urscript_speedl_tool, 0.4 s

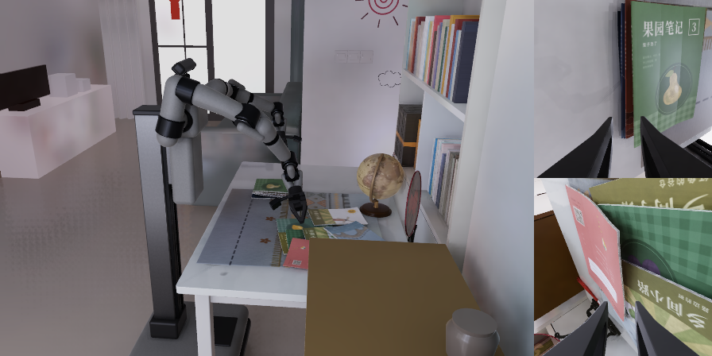R 131 765 1636, 15 62 -77, 16 75 64, 21. L 74 717 2260, 7 84 -53, -11 -52 -85, 22. Camera 845, 0 34 94, 100 0 0

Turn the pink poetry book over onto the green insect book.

speedl(in_tool([0.011, 0.001, 0.039, 0.08, 0.01, -0.02]), a=5) # right
rq_move(191) # right
speedl(in_tool([0.000, 0.000, 0.000, 0.00, 0.00, 0.00]), a=5) # left
rq_move(190) # left
